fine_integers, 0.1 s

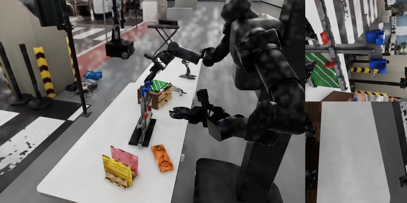R 567 -353 154, 51 -16 -85, -30 -95 0, 50. L 309 147 227, 86 -44 -26, -45 -89 0, 31. Camera 221 1039 797, 19 -85 -50, -98 -21 0
56718,-35328,15367,29033,-4495,8377,5005,30947,14710,22742,22273,-5348,17098,3104

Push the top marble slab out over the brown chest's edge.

55622,-35269,15088,28860,-4960,8328,4997,30974,14723,22757,22270,-5350,17092,3181
